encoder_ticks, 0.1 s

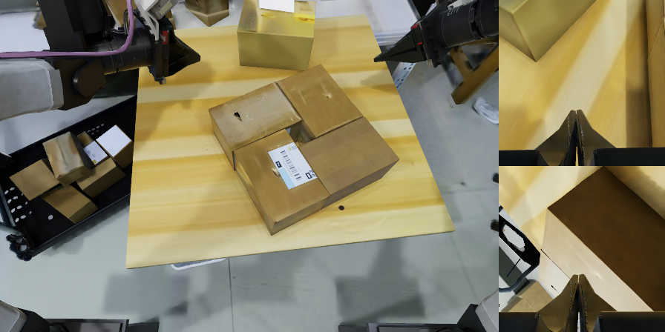R joints -6 124 109 -51 -36 45, 486 -243 141, 39 55 -73, -54 -51 -67, 0. L joints -11 108 68 18 43 18, 476 106 148, 53 -80 -27, -84 -54 -5, 0. Camera 57 -1 548, 44 1 -90, 1 -100 0
1975,3454,3290,1463,1635,2564,0,1920,3275,2825,2249,2540,2254,0

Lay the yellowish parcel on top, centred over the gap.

1992,3479,3308,1513,1622,2633,0,1929,3323,2883,2283,2535,2217,0
